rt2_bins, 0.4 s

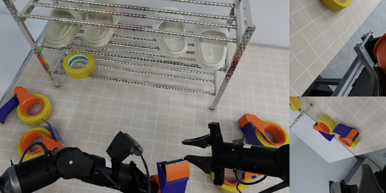R 225 -73 223, 17 82 -54, -74 -26 -62, 34. L 130 4 196, 5 -80 -60, -54 -53 66, 8. Camera 13 2 768, 54 10 -84, 18 -98 0

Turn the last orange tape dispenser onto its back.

0 128 128 128 128 128 128 167 135 129 115 146 191 175 255
